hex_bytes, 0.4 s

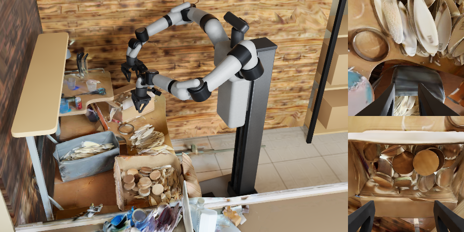R -220 1041 1883, 1 100 0, -74 1 -67, 59. L -176 1101 1665, -15 99 -5, 53 3 -85, 24. Camera 1267, 0 56 83, 100 0 0

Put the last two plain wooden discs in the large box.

80080080080080080055F80882A7C88078327F2BAC
